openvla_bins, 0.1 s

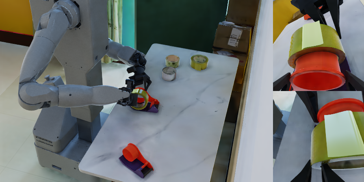R -35 55 2090, 12 16 98, 98 11 -14, 15. L 15 -1 2149, -1 84 -54, -87 26 42, 78. Base. Head 0 54. Camera 1408, 0 -79 -62

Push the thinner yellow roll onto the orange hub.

128 128 131 136 129 127 0 128 128 128 128 128 128 192 128 128 128 128 128
